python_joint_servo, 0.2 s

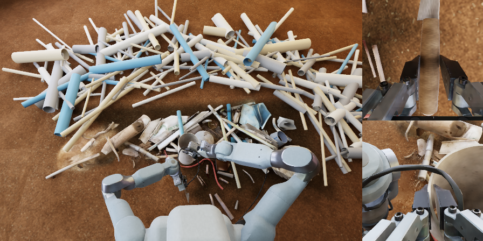R joints 54 50 -114 112 89 -2 -8, 450 1 408, 25 68 -69, 94 -34 0, 8. L joints 15 -60 61 -86 24 -18 60, 283 -4 111, -27 -28 -92, -29 94 -20, 22. Camera 72 42 1576, 45 -3 -89, -5 -100 1
right.servo_j([0.942, 0.877, -1.993, 1.955, 1.560, -0.035, -0.136])
right.gripper.move(0.008)
left.servo_j([0.266, -1.047, 1.057, -1.495, 0.420, -0.322, 1.038])
left.gripper.move(0.022)

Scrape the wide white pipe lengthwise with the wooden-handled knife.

right.gripper.move(0.000)
left.servo_j([0.300, -0.875, 0.942, -1.588, 0.277, -0.235, 0.941])
left.gripper.move(0.000)
